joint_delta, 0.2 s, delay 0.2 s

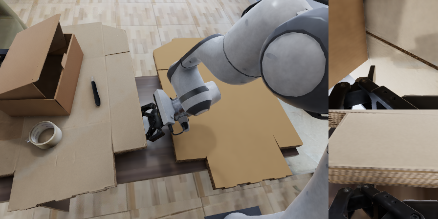R joints 9 29 6 -134 85 125 20, 418 -7 31, -9 85 -52, 99 11 0, 88. L joints 32 69 -12 -57 -55 121 48, 801 489 51, 49 -66 -57, 4 67 -74, 88. Camera 78 5 718, 51 -17 -84, -17 -98 10

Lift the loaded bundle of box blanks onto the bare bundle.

R487453486469479504524500 L495397482381495483445500
